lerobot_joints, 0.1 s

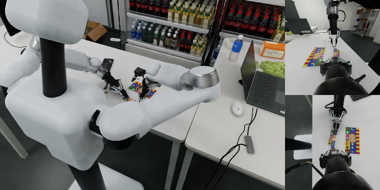R joints 31 56 -90 91 50 -40 -38, 468 -54 24, 1 25 -97, 100 -3 0, 23. L joints -14 -52 90 -63 -65 -24 54, 486 58 9, -13 -86 -50, -99 15 0, 8. Camera -308 -466 978, 62 32 -71, 46 -89 0
{"right_j1.pos": 31.2, "right_j2.pos": 55.8, "right_j3.pos": -89.5, "right_j4.pos": 91.0, "right_j5.pos": 50.1, "right_j6.pos": -40.5, "right_j7.pos": -38.0, "right_grip.pos": 25, "left_j1.pos": -13.5, "left_j2.pos": -52.1, "left_j3.pos": 90.2, "left_j4.pos": -63.2, "left_j5.pos": -64.8, "left_j6.pos": -24.5, "left_j7.pos": 54.1, "left_grip.pos": 9}

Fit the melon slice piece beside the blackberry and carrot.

{"right_j1.pos": 35.7, "right_j2.pos": 58.1, "right_j3.pos": -95.8, "right_j4.pos": 95.0, "right_j5.pos": 63.5, "right_j6.pos": -41.6, "right_j7.pos": -26.2, "right_grip.pos": 23, "left_j1.pos": -13.5, "left_j2.pos": -52.1, "left_j3.pos": 90.2, "left_j4.pos": -63.2, "left_j5.pos": -64.8, "left_j6.pos": -24.5, "left_j7.pos": 54.1, "left_grip.pos": 9}
